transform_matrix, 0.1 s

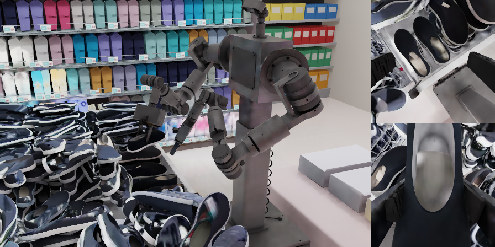R 538 -62 342, 39 26 -88, 55 -83 0, 52. L 418 105 340, 37 -25 -89, -57 -82 0, 96. Camera 943 1675 1068, -32 -88 -34, -94 34 0
right matrix: 0.737 0.552 0.390 0.538 0.488 -0.834 0.259 -0.062 0.468 0.000 -0.884 0.342; gripper: 0.052
left matrix: 0.736 -0.566 0.372 0.418 -0.506 -0.825 -0.253 0.105 0.450 -0.002 -0.893 0.340; gripper: 0.096

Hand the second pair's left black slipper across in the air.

right matrix: 0.774 0.483 0.410 0.542 0.426 -0.876 0.226 -0.060 0.468 0.000 -0.883 0.343; gripper: 0.012
left matrix: 0.775 -0.497 0.390 0.411 -0.444 -0.868 -0.224 0.107 0.450 0.000 -0.893 0.340
